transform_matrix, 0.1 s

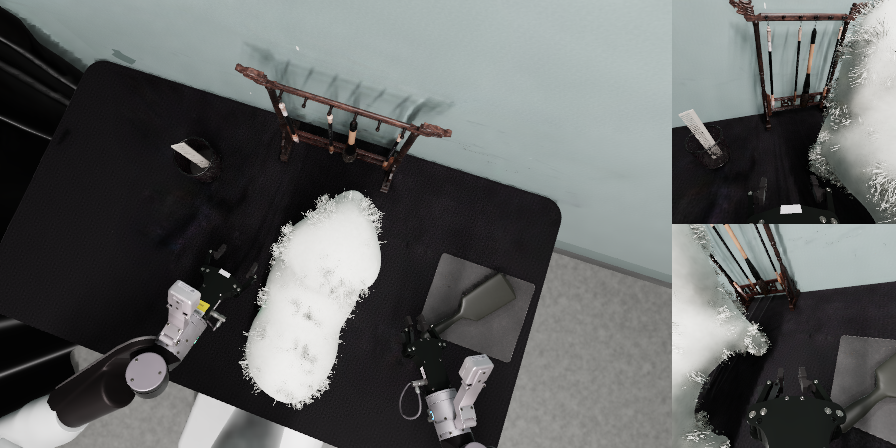R 490 -237 138, 71 51 -48, 37 -86 -36, 22. L 483 145 154, 84 -14 -53, -17 -99 0, 67. Camera 570 -37 972, 6 2 -100, 35 -94 0
right matrix: 0.593 0.371 0.715 0.490 -0.078 -0.857 0.510 -0.237 0.802 -0.358 -0.479 0.138; gripper: 0.022
left matrix: 0.523 -0.167 0.835 0.483 -0.089 -0.986 -0.142 0.145 0.847 0.000 -0.531 0.154; gripper: 0.067

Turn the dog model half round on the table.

right matrix: 0.519 0.500 0.694 0.489 -0.047 -0.794 0.607 -0.225 0.854 -0.347 -0.388 0.139; gripper: 0.018
left matrix: 0.523 -0.167 0.835 0.483 -0.088 -0.986 -0.142 0.145 0.847 0.001 -0.531 0.154; gripper: 0.068
